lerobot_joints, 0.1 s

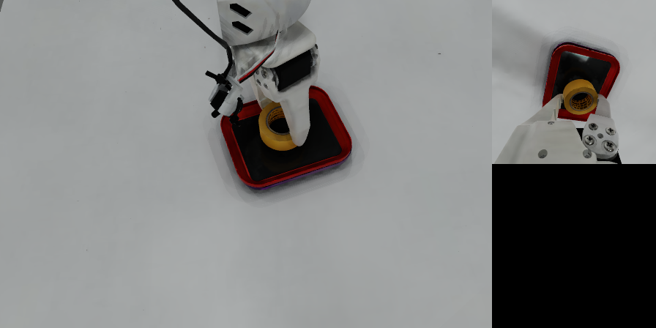R joints 0 17 0 66 31, 244 -2 38, 12 -1 -99, 88 47 10, 42. Camera 465 -27 367, -47 -2 -88, 10 99 -8
{"j1.pos": 0.1, "j2.pos": 16.8, "j3.pos": -0.3, "j4.pos": 66.1, "j5.pos": 31.2, "grip.pos": 36}

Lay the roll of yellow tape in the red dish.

{"j1.pos": 0.1, "j2.pos": 19.1, "j3.pos": 0.1, "j4.pos": 64.5, "j5.pos": 31.5, "grip.pos": 0}
